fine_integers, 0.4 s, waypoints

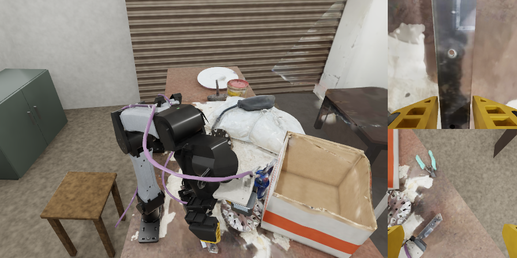R 214 -452 331, 43 -24 -87, -50 -87 0, 92. L 166 -251 62, 6 -22 -97, -96 -29 0, 29. Camera 130 -753 798, 4 81 -59, 100 -5 0
21440,-45174,33101,28253,-7499,7405,9191,16635,-25060,6194,24044,-17756,2752,2873

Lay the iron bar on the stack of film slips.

21442,-45179,33095,28253,-7496,7402,9267,16634,-24981,4342,24241,-17861,2336,0
